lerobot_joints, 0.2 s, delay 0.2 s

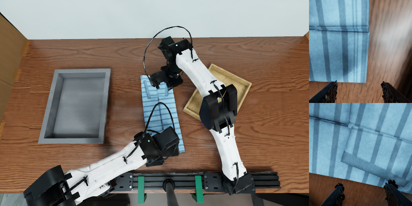R joints 28 145 135 -80 -10 -86, 425 -7 70, -8 16 -98, 92 38 -1, 36. L joints -59 80 44 -50 2 24, 113 51 65, 1 -9 -100, -99 -14 1, 41. Camera 64 35 799, 35 3 -94, 1 -100 -3
{"right_j1.pos": 27.6, "right_j2.pos": 144.8, "right_j3.pos": 134.6, "right_j4.pos": -79.7, "right_j5.pos": -10.0, "right_j6.pos": -86.4, "right_grip.pos": 40, "left_j1.pos": -58.9, "left_j2.pos": 79.9, "left_j3.pos": 44.2, "left_j4.pos": -50.0, "left_j5.pos": 2.4, "left_j6.pos": 24.2, "left_grip.pos": 46}

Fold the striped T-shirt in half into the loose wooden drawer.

{"right_j1.pos": 27.6, "right_j2.pos": 144.8, "right_j3.pos": 134.6, "right_j4.pos": -79.7, "right_j5.pos": -10.0, "right_j6.pos": -86.4, "right_grip.pos": 40, "left_j1.pos": -60.4, "left_j2.pos": 84.2, "left_j3.pos": 41.8, "left_j4.pos": -43.7, "left_j5.pos": 2.4, "left_j6.pos": 23.9, "left_grip.pos": 46}
